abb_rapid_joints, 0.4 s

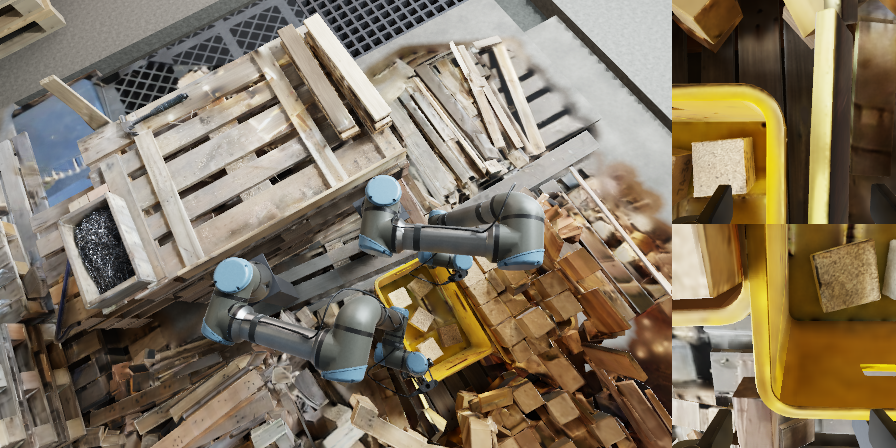R joints 141 -166 -132 21 101 54, -253 -457 -347, 19 -1 -98, 5 100 0, 88. L joints -224 -167 -81 -12 80 48, -615 -105 -346, -26 1 -97, 4 100 0, 88. Camera -332 -16 1306, 27 -6 -96, -48 -87 -8
T_ROB_R: MoveAbsJ [141.2,-165.5,-132.2,20.9,100.5,53.6], vmax, fine, tool0;
T_ROB_R: g_MoveTo 87.6;
T_ROB_L: MoveAbsJ [-223.6,-167.1,-81.1,-12.1,80.3,47.7], vmax, fine, tool0;
T_ROB_L: g_MoveTo 87.6;

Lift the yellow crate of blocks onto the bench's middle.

T_ROB_R: MoveAbsJ [142.0,-164.9,-132.0,20.6,100.2,54.5], vmax, fine, tool0;
